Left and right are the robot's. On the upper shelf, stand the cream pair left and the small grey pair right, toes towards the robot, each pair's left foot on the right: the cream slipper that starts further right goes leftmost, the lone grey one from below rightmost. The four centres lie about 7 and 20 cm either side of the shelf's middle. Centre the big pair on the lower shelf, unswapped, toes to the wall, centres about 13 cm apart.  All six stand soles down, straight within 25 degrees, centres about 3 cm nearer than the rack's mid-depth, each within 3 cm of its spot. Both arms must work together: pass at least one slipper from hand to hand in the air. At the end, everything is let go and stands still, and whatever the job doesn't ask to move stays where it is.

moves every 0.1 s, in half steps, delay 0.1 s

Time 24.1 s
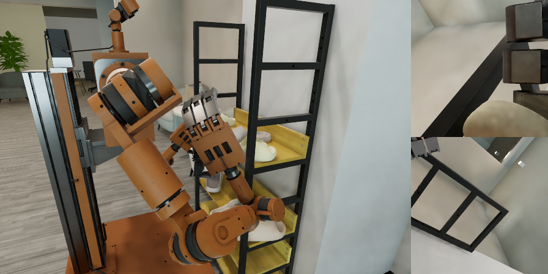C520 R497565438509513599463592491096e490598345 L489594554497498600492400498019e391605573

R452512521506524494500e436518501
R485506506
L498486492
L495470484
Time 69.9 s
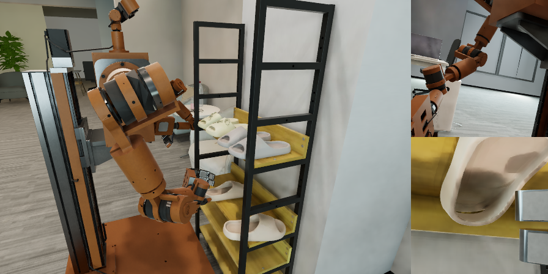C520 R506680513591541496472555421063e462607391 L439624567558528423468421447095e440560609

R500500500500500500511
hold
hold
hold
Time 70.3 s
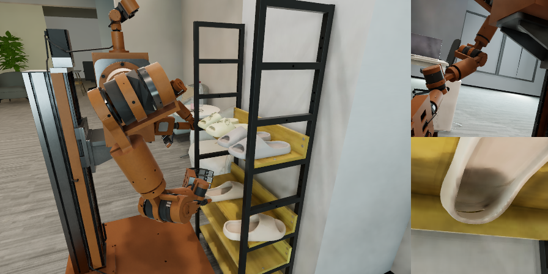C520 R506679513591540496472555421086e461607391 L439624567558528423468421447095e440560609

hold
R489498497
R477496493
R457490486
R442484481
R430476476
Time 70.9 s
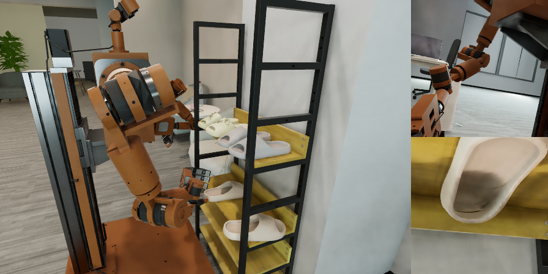C520 R499678511591541496472555421086e457608387 L439624567558528423468421447095e440560609

R422470474
R468478442503504501520
R517488411505508501520
R536494397504512500506e494496408
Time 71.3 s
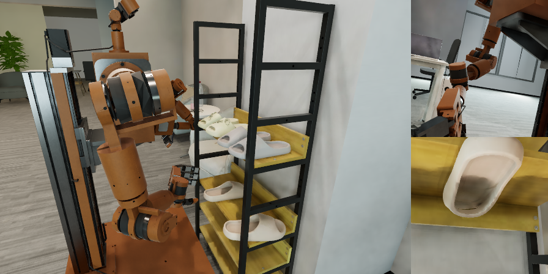C520 R491672500591541494470556423107e448608372 L439624567558528423468421447095e440560609

R536492397504512500500e494492413
R538500400503510501500
R545510403498512501500
R549516406497512502500
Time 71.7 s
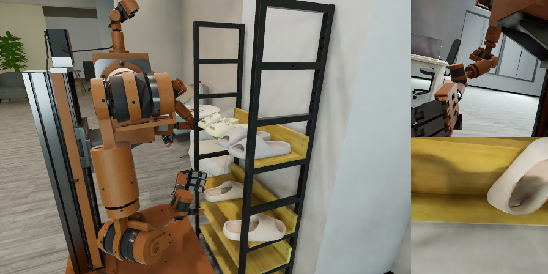C520 R498671482591541489465558427106e447607358 L439624567558528423468421447095e440560609

R550516408497512502500
R550514408497512499500
R546512405497512499500
R545512403496512500500
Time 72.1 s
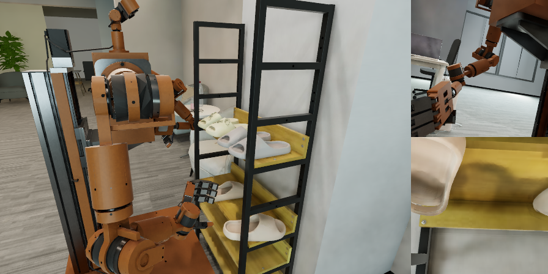C520 R509674462589541479458556429106e446604348 L439624567558528423468421447095e440560609

R547508407496512500500
R527504447498506501500
R507502484
hold
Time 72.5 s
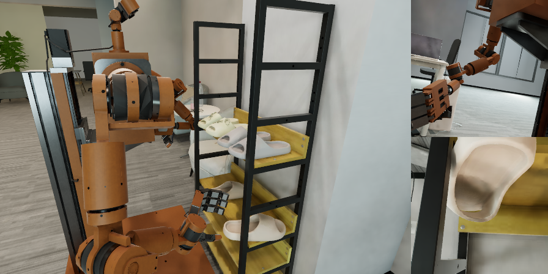C520 R516676447587541473453555431106e446601341 L439624567558528423468421447095e440560609

hold
hold
R528510504
R559520509
R572522511
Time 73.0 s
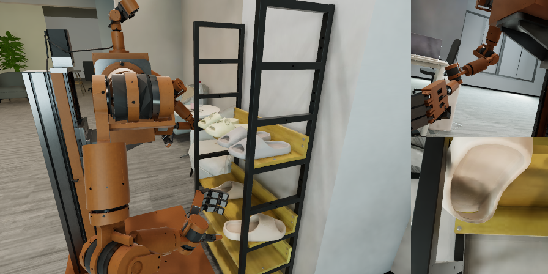C520 R521678448587541473453554430106e449602343 L439624567558528423468421447095e440560609

R574522512
R542510508500500500465
R509500504500500500465
hold
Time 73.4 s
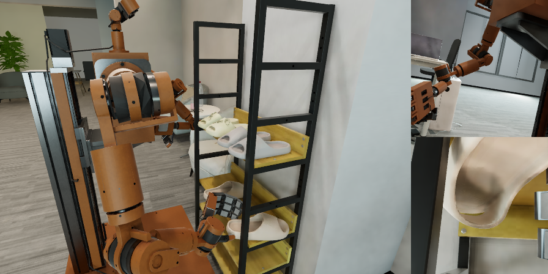C520 R531681450587541473453555431070e456605347 L439624567558528423468421447095e440560609

hold
hold
hold
hold
R500500500500498500480
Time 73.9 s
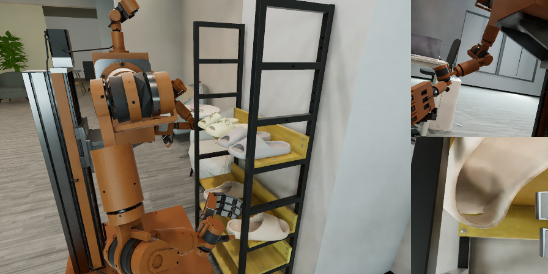C520 R531681450587541473453554431071e456605347 L439624567558528423468421447095e440560609

R500500500500500500480
hold
hold
hold
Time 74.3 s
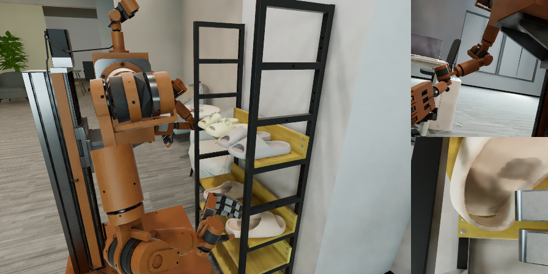C520 R530681450587541473453554430051e456605347 L439624567558528423468421447095e440560609

hold
hold
R490500515500494500500
R480500533500490500500
R470498551500486500500
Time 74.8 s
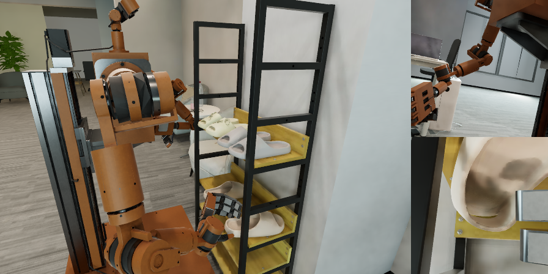C520 R529681452588541475455554429051e457605348 L439624567558528423468421447095e440560609

R467498562500484500500
R471496573500482500500
R475496580502480499500
R483496580501480497500
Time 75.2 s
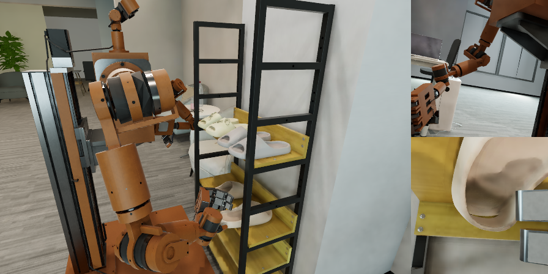C520 R523680465590541486463554424051e461607353 L439624567558527423468421447095e440560609

R489496579499482498500
R497496565500486500500
R498496552500488500500
R500498531500494500500
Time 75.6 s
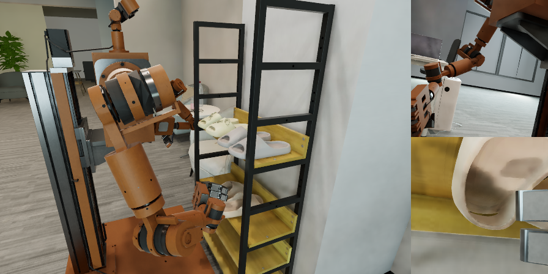C520 R520680480591541497473554421051e467608362 L439624567558528423468421447095e440560609

R499498510
hold
hold
hold
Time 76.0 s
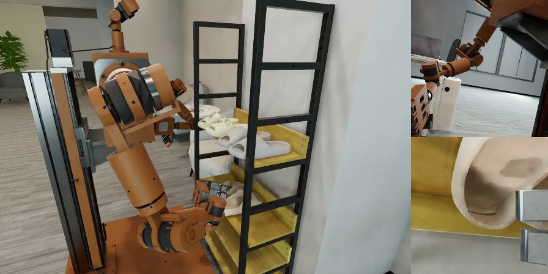C520 R520680483591541499475555420051e469608365 L439624567558528423468421447095e440560609

R502500499500500500536
R500500500500500500536
R500500500500500500510
hold
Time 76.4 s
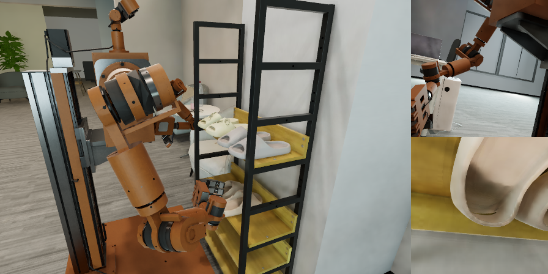C520 R520680483591541499475555420087e469608365 L439624567558527423468421447095e440560609

hold
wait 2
R490498494
R479496489
R462490479
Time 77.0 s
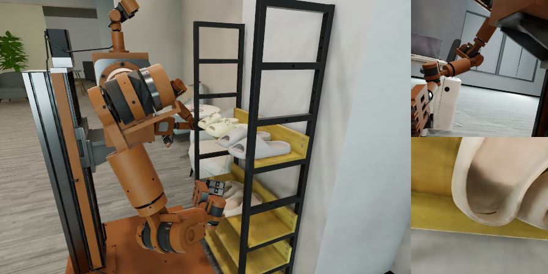C520 R519679482591541499475555420086e467608363 L439624567558527423468421447095e440560609

R447486469
R434478460
R429470459
R420458459
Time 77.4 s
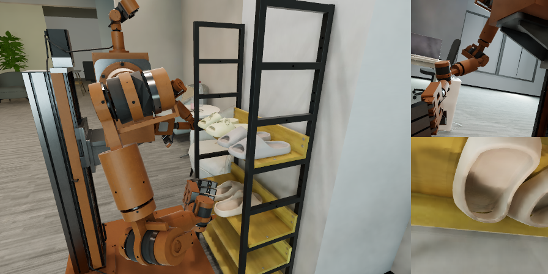C520 R506674475591541499475555420086e459606352 L439624567558527423468421447095e440560609

R414448461
R449468477
R489494493
hold
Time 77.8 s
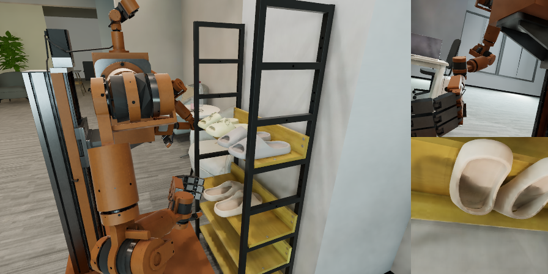C520 R494667470591541499475555420086e451603343 L439624567558527423468421447095e440560609

hold
hold
hold
hold
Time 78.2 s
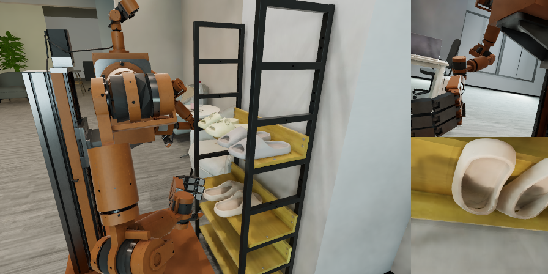C520 R494667470591541499475555420086e451603343 L439624567558527423468421447095e440560609

hold
hold
hold
hold
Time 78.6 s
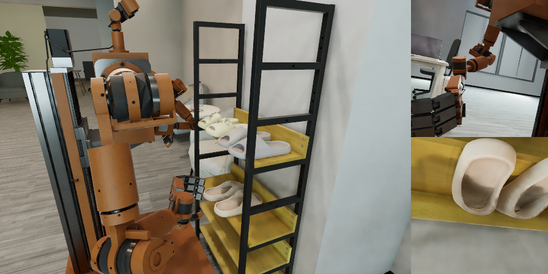C520 R494667470591541499475555420086e451603343 L439624567558527423468421447095e440560609

hold
hold
hold
hold
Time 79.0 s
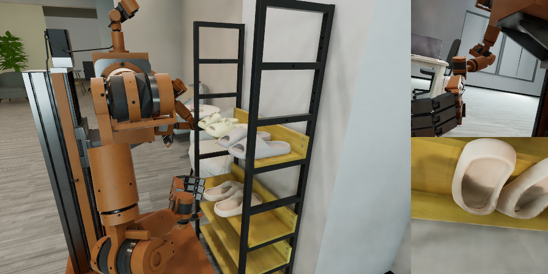C520 R494667470591541499475555420086e451603343 L439624567558527423468421447095e440560609

done
